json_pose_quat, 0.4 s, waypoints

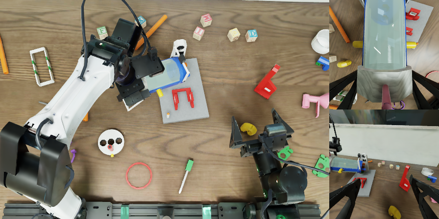R 242 -219 194, 99 16 -6, 17 -98 8, 101. L 358 93 134, 19 -19 -96, -89 -44 -9, 94. Camera 40 33 856, 32 -3 -95, 0 -100 4
{"right": {"position": [0.242, -0.219, 0.194], "rotation": [0.028, -0.724, -0.088, -0.684], "gripper": 0.101}, "left": {"position": [0.358, 0.093, 0.134], "rotation": [0.030, 0.838, -0.529, 0.132], "gripper": 0.094}}

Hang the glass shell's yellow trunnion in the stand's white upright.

{"left": {"position": [0.371, 0.018, 0.153], "rotation": [0.158, 0.756, -0.602, 0.203], "gripper": 0.053}}
